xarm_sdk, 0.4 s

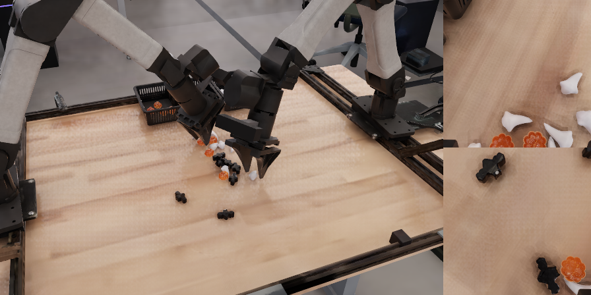R -74 -64 21, -22 35 -91, 85 53 0, 35. L 93 11 20, 22 -49 -84, -91 -41 0, 34. Camera -727 264 595, 77 -29 -57, -35 -94 0
right.set_servo_cartesian([-73.8, -63.5, 21.2, 179.9, -24.2, 122.1])
right.set_gripper_position(407)
left.set_servo_cartesian([93.4, 11.2, 20.0, 179.7, -32.6, -65.6])
left.set_gripper_position(391)

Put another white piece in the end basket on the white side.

right.set_servo_cartesian([-73.7, -64.4, 17.6, 180.1, -23.7, 122.0])
right.set_gripper_position(418)
left.set_servo_cartesian([93.0, 12.9, 17.5, 179.7, -32.4, -65.7])
left.set_gripper_position(395)
